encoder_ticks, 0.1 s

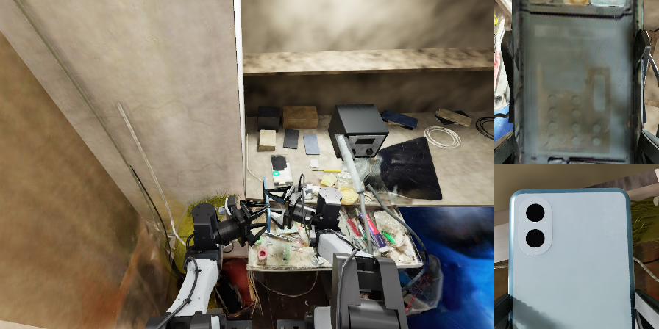R joints -7 83 29 36 -68 85, 328 -23 151, 47 88 -12, -25 0 -97, 77. L joints 1 66 21 28 66 -88, 269 -7 166, 41 -91 -12, 26 -1 97, 77. Camera -61 32 802, 64 1 -77, -1 -100 -2
1972,2996,2377,2455,1278,3017,77,2064,2799,2288,2369,2802,1046,77

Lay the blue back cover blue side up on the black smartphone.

1972,3009,2381,2460,1279,3019,68,2065,2800,2284,2368,2803,1044,66
